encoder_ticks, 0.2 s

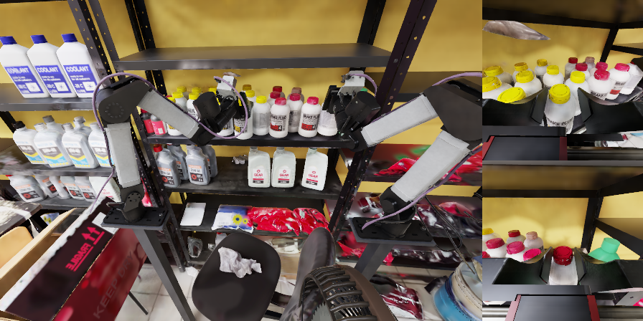R joints 31 80 30 75 31 -13, 379 -279 173, 93 -3 36, -3 -100 0, 47. L joints -51 99 49 67 -24 7, 367 63 151, 87 -42 27, -44 -90 1, 66. Camera -416 -8 443, 80 9 -59, 9 -100 -3
2404,2958,2384,2903,2395,1899,47,1466,3175,2607,2811,1771,2123,66

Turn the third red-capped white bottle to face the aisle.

2415,2948,2355,2971,2411,1891,33,1466,3175,2607,2811,1771,2123,66
